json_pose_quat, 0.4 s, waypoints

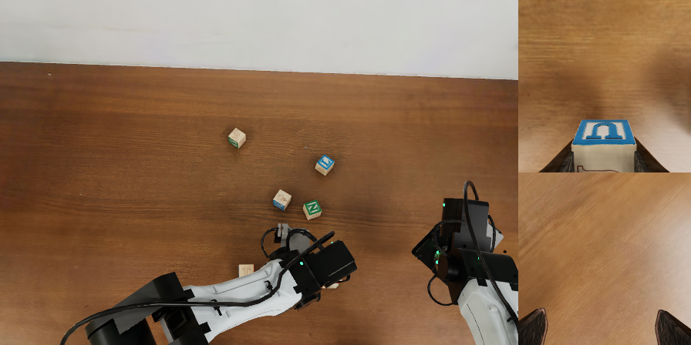R 252 -317 120, 31 -31 -90, -69 -72 1, 67. L 218 -31 40, 26 0 -96, 2 -100 1, 30. Camera 37 26 906, 43 1 -90, 5 -100 1
{"right": {"position": [0.252, -0.317, 0.120], "rotation": [0.089, 0.904, -0.363, 0.205], "gripper": 0.067}, "left": {"position": [0.218, -0.031, 0.040], "rotation": [0.002, 0.991, 0.011, 0.133], "gripper": 0.030}}

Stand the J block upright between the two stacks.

{"right": {"rotation": [0.088, 0.905, -0.364, 0.203], "gripper": 0.068}, "left": {"position": [0.219, -0.028, 0.017], "rotation": [-0.006, 0.992, 0.007, 0.124], "gripper": 0.018}}
